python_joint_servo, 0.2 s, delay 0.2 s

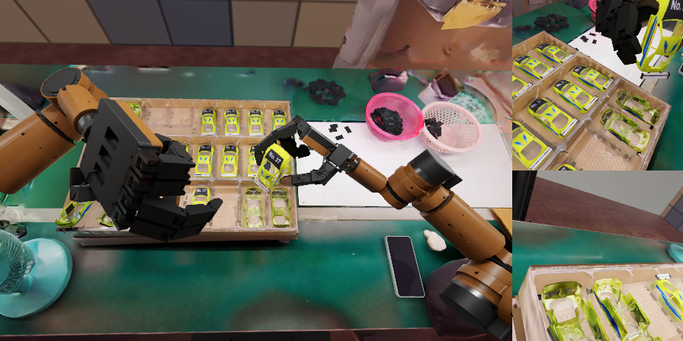R joints 128 -93 72 65 141 -20 108, 406 -17 266, -64 68 -36, -76 -62 19, 40, tips -93 -73 149, -111 -133 149, -70 -129 147, -37 -90 44, -19 -109 35. L joints -144 -56 -46 67 -158 -96 -52, 311 152 354, 10 -53 -85, -27 -83 48, 67, tips -95 70 152, -115 140 154, -91 159 152, -37 90 43, -19 109 34. Camera 180 44 776, 41 -4 -91, -3 -100 3
right.servo_j([2.238, -1.617, 1.253, 1.127, 2.461, -0.352, 1.879])
right.gripper.move(0.040)
right.move_thumb(-0.093, -0.073, 0.149)
right.move_index(-0.111, -0.133, 0.149)
right.move_middle(-0.070, -0.129, 0.147)
right.move_ring(-0.037, -0.090, 0.044)
right.move_little(-0.019, -0.109, 0.035)
left.servo_j([-2.507, -0.975, -0.809, 1.175, -2.763, -1.678, -0.915])
left.gripper.move(0.067)
left.move_thumb(-0.095, 0.070, 0.152)
left.move_index(-0.115, 0.140, 0.154)
left.move_middle(-0.091, 0.159, 0.152)
left.move_ring(-0.037, 0.090, 0.043)
left.move_little(-0.019, 0.109, 0.034)

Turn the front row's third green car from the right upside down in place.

right.gripper.move(0.038)
right.move_thumb(-0.094, -0.073, 0.149)
right.move_index(-0.111, -0.133, 0.150)
right.move_ring(-0.037, -0.090, 0.043)
left.servo_j([-2.495, -0.987, -0.838, 1.136, -2.779, -1.734, -1.010])
left.gripper.move(0.066)
left.move_thumb(-0.095, 0.071, 0.152)
left.move_ring(-0.037, 0.091, 0.043)
